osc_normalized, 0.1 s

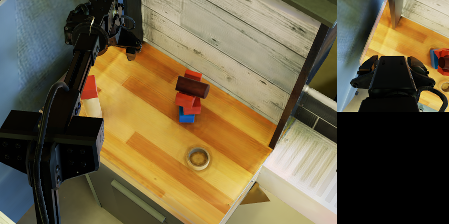R 360 242 138, 20 16 -97, 46 -89 -5, 56. Camera 26 -154 895, 35 29 -89, 64 -77 0

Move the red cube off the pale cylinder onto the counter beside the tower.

[-0.086, -0.008, 0.036, -0.048, 0.032, 0.091, -1.00]
